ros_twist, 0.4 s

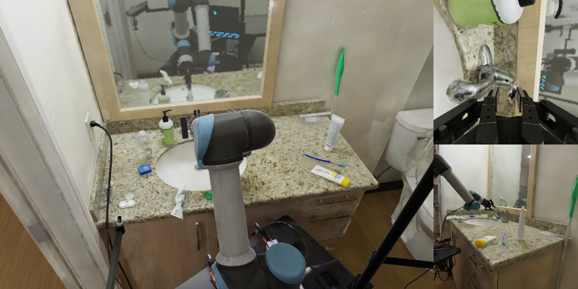R 729 -267 129, 74 -47 -49, 41 -26 87, 27. Camera -204 453 995, 56 -51 -65, -67 -74 0

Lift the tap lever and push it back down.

twist: {linear: {x: -0.001, y: 0.001, z: -0.002}, angular: {x: -0.01, y: 0.00, z: -0.02}}
gripper: {position: 0.027}
